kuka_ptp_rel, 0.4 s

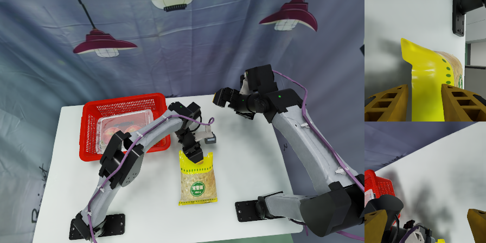R joints 9 85 75 -49 -14 34, 359 -209 198, 46 32 -83, -23 -86 -46, 89. L joints -47 140 114 -75 50 36, 205 -94 57, -64 -43 -64, -70 -2 71, 35. Camera 32 -19 803, 42 -3 -91, -9 -100 -1

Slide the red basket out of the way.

R: GRIP(89.5)
L: PTP_REL {A1 -0.01, A2 0.17, A3 0.26, A4 -0.29, A5 -0.08, A6 0.34}
L: GRIP(36.0)
